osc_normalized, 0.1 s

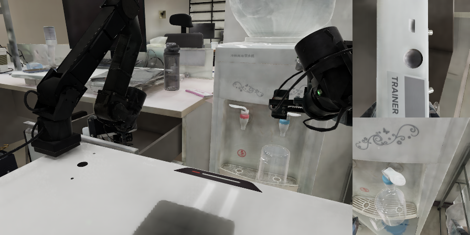R 249 -164 72, 87 9 -48, 11 -99 1, 87. L 301 381 -68, 63 62 -47, 34 32 88, 41. Camera -304 -110 230, 86 40 -33, 42 -91 0

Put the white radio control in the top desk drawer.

[0.000, 0.000, 0.000, 0.000, 0.000, 0.000, -0.99, 0.010, -0.001, -0.018, 0.004, -0.004, 0.001, 1.00]
